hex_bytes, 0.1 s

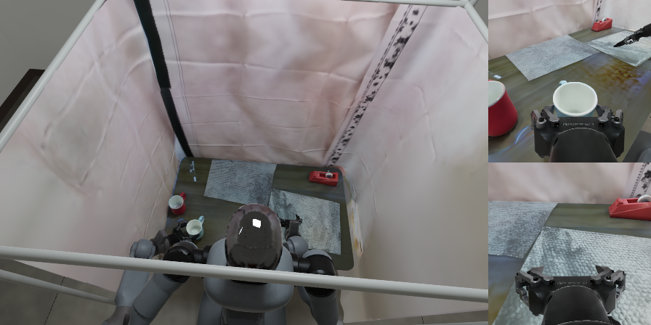R 258 1407 558, 2 62 78, 100 1 -3, 102. L -229 1354 450, 61 58 54, 66 -1 -75, 80. Camera 1431, 1 85 53, 100 -2 0

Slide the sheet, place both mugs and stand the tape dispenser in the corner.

8037FE7FD8008008000008227FE7E98008008009C1
